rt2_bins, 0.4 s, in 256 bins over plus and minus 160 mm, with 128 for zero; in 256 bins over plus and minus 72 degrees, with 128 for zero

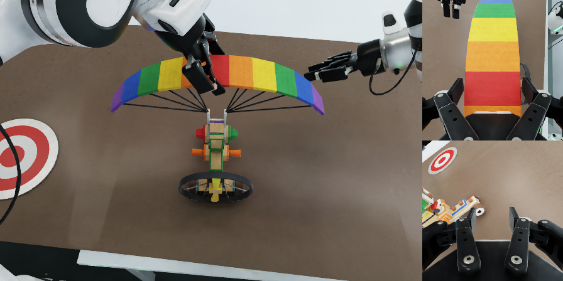R 566 -177 221, 7 83 -55, 84 -35 -42, 48. L 409 36 375, 4 -49 -87, -100 -8 0, 88. Camera -7 8 859, 49 6 -87, 10 -99 -1

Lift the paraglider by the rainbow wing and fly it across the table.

0 128 128 128 128 128 128 116 127 127 128 128 128 128 122
